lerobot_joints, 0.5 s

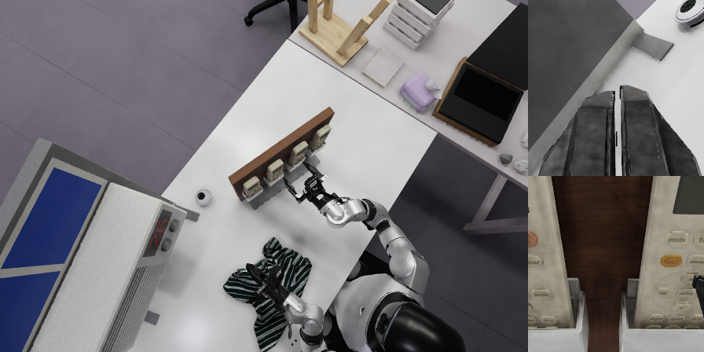R joints -34 -38 2 -25 79 55 -74, 383 -221 233, 91 -34 -25, -35 -94 1, 68. L joints -17 10 -33 -38 47 66 -23, 354 77 176, 97 -14 -21, -24 -70 -67, 0. Camera 352 8 1089, 12 -19 -97, -85 -53 0
{"right_j1.pos": -33.5, "right_j2.pos": -37.8, "right_j3.pos": 1.9, "right_j4.pos": -25.3, "right_j5.pos": 78.7, "right_j6.pos": 55.0, "right_j7.pos": -74.0, "right_grip.pos": 88, "left_j1.pos": -16.6, "left_j2.pos": 10.4, "left_j3.pos": -33.1, "left_j4.pos": -38.5, "left_j5.pos": 47.2, "left_j6.pos": 65.7, "left_j7.pos": -23.5, "left_grip.pos": 0}

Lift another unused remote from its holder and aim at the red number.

{"right_j1.pos": -23.9, "right_j2.pos": -44.7, "right_j3.pos": -6.3, "right_j4.pos": -30.5, "right_j5.pos": 78.7, "right_j6.pos": 53.4, "right_j7.pos": -62.8, "right_grip.pos": 88, "left_j1.pos": -16.6, "left_j2.pos": 10.4, "left_j3.pos": -33.1, "left_j4.pos": -38.5, "left_j5.pos": 47.2, "left_j6.pos": 65.7, "left_j7.pos": -23.5, "left_grip.pos": 0}
